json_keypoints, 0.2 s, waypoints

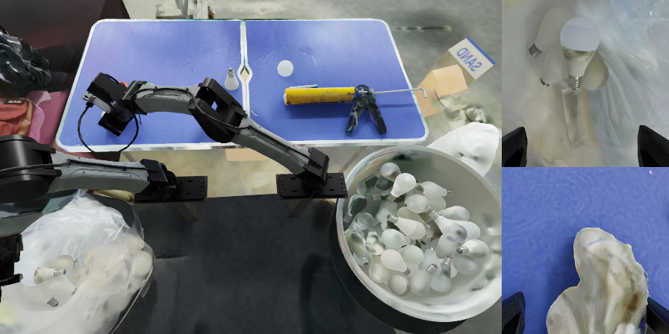R 251 422 224, 25 61 -75, 93 -37 0, 73. L -193 608 200, -6 21 -98, 96 27 1, 73. Camera -256 1 938, 41 -4 -91, -4 -100 2
{"right": {"points": [221.6, 348.1, 314.0, 208.1, 439.0, 223.9, 294.6, 404.4, 224.3]}, "left": {"points": [-186.7, 582.7, 316.9, -148.4, 621.2, 200.1, -238.1, 595.6, 199.6]}}

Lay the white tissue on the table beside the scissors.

{"right": {"points": [223.6, 348.4, 318.7, 210.4, 441.0, 230.1, 297.7, 406.2, 230.5]}, "left": {"points": [-186.6, 582.6, 317.0, -148.2, 621.3, 200.3, -238.3, 595.6, 199.7]}}
